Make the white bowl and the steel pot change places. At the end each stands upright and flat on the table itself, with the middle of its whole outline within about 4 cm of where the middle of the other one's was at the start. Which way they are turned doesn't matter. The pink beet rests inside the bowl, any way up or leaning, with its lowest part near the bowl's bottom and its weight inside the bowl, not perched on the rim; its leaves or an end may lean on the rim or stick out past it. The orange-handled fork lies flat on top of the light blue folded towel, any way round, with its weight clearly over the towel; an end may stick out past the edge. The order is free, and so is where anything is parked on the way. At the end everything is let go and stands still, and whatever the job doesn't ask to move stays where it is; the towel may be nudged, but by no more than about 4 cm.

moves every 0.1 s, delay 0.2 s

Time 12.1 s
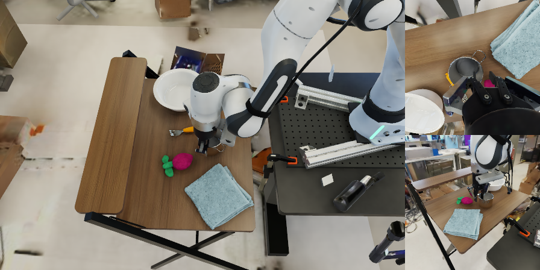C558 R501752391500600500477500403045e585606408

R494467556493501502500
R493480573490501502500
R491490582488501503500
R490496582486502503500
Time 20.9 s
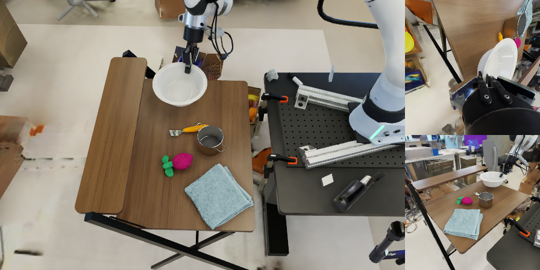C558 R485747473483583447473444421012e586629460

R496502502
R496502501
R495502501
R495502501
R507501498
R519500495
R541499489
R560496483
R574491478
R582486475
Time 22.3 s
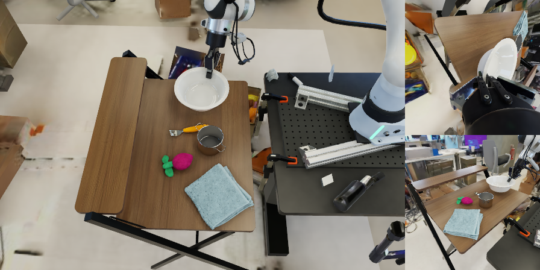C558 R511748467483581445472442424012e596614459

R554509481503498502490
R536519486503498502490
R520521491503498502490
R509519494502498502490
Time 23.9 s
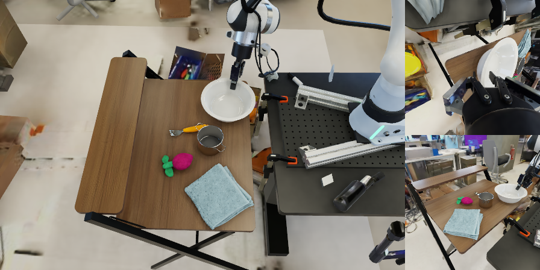C558 R530756461482583447474444421045e602607458

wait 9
R502490506
R504480512
R506467518501500499500
R509456522
R508455513503499498500
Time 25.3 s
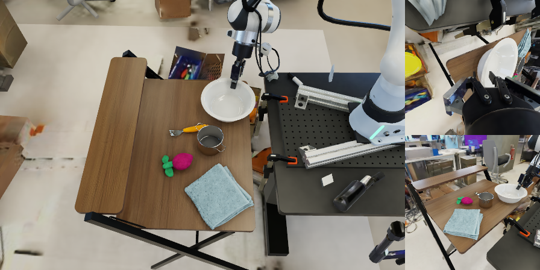C558 R530753463481583447474444422044e603606457

R506459503504499496500
R499471476506499495500
R493480453509499493500
R485489433513499492500
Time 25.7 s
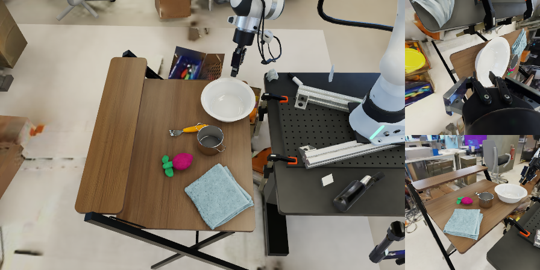C558 R529742467480584450475446420044e606600452

R480495425517500492500
R478497422519500492500
R478497425520501492500
R478497428521501493500
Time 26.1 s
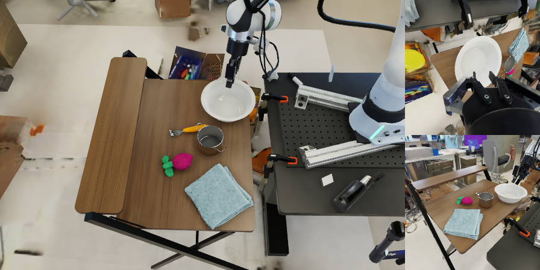C558 R522741445487591460473458414044e604595440

R476497431521502494500
R475497433520502494500
R474498435519502495500
R472498439517502496500
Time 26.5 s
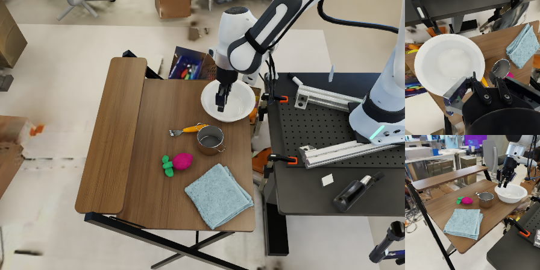C558 R515741420495597478471477407044e600594426

R469499443516503497500
R471502453512503497500
R474505462510502496500
R479506477508502496500
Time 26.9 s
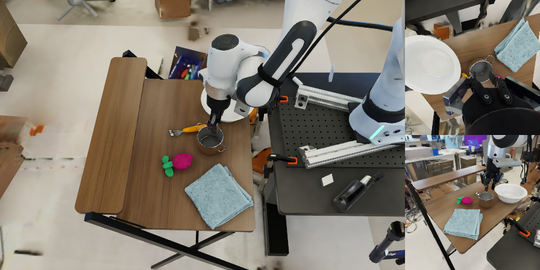C558 R509739399497600492470492405044e596595414

R482507487507502496500
R487506496505502497500
R491505502504501498500
R494504505504501498500
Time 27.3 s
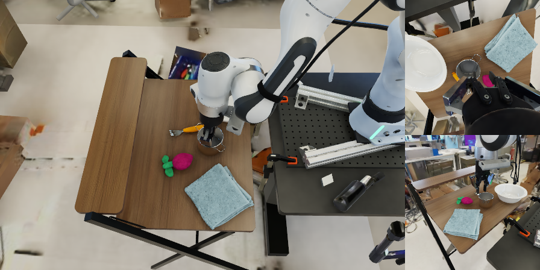C558 R505739390498600496470496405044e593597409

R495504505504501498500
R496503504504501498500
R496503503503501498500
R496503502503501498500
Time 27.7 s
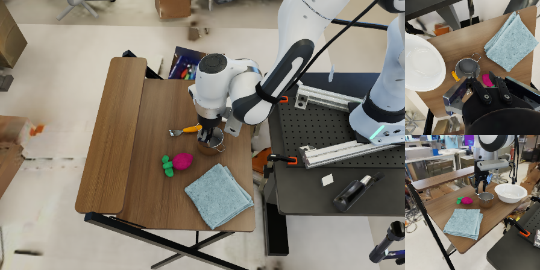C558 R504740391499600498469497405044e592598408

R497503501
R498502501
hold
hold
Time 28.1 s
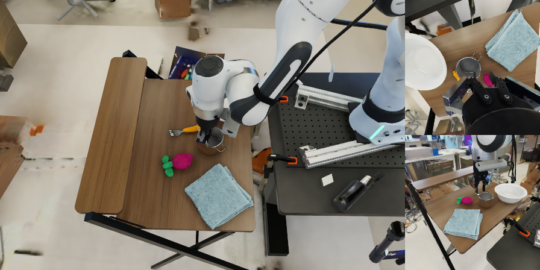C558 R503740391500600500468500405044e591599407

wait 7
R501511500
R501523500
R501536500
R499546499
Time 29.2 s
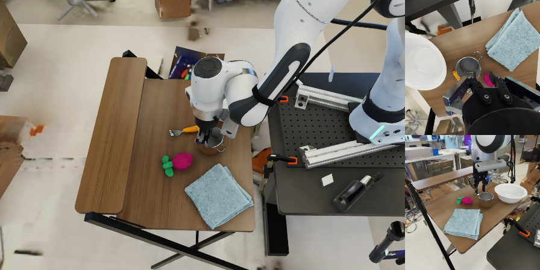C558 R503742392501600500468501405044e590600407

R495543499
R493536499
R491523499499500503500
R490512499499500504500
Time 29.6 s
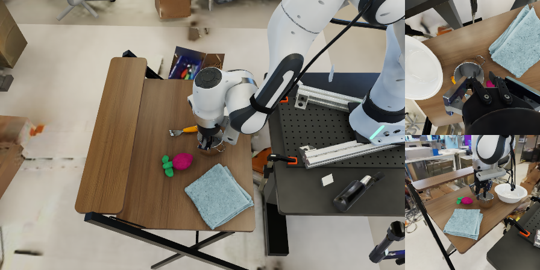C558 R505754392503600500469501405044e585605407

R490505499499500504500
R492503499500500503500
R493502500500500503460
R494503500500500503460
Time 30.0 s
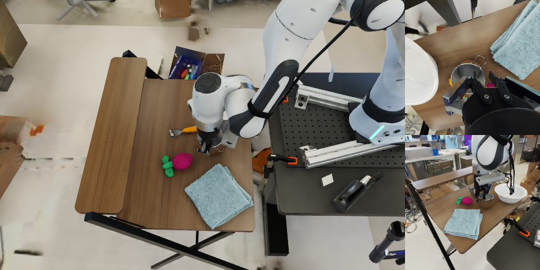C558 R505755392502600500469501405044e584607406

R495503500500500502460
R497504499500500501468
R499503499500500501477
R499501499500500500487
